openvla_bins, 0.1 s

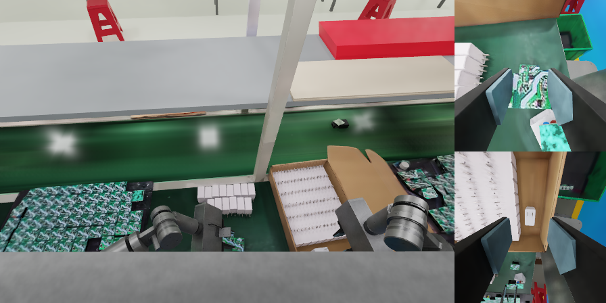R 342 269 638, -2 58 81, 16 80 -57, 41. L 6 293 722, 61 47 64, 0 80 -59, 38. Base. Camera 851, 1 -59 -81

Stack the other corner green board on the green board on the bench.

128 128 128 128 128 128 125 138 131 134 130 131 129 86 128 128 128
